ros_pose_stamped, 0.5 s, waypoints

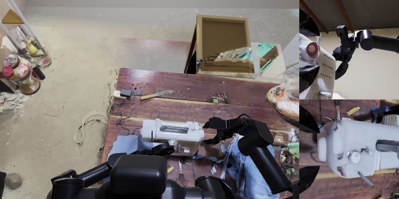R 338 -329 208, 10 46 -88, 99 -7 8, 66. L 265 -137 224, 27 -87 41, -3 -43 -90, 60. Camera -17 -25 1315, 45 -1 -89, -1 -100 0
right_pose: {position: {x: 0.3383, y: -0.3289, z: 0.2075}, orientation: {x: -0.704, y: -0.667, z: -0.203, w: 0.137}}
right_gripper: {position: 0.0658}
left_pose: {position: {x: 0.2654, y: -0.1372, z: 0.2243}, orientation: {x: -0.122, y: 0.531, z: -0.837, w: 0.060}}
left_gripper: {position: 0.0601}

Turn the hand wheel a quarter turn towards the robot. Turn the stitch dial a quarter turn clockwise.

right_pose: {position: {x: 0.3393, y: -0.3215, z: 0.2044}, orientation: {x: -0.704, y: -0.667, z: -0.206, w: 0.134}}
right_gripper: {position: 0.0661}
left_pose: {position: {x: 0.2706, y: -0.1439, z: 0.2281}, orientation: {x: -0.122, y: 0.530, z: -0.837, w: 0.059}}
left_gripper: {position: 0.0595}
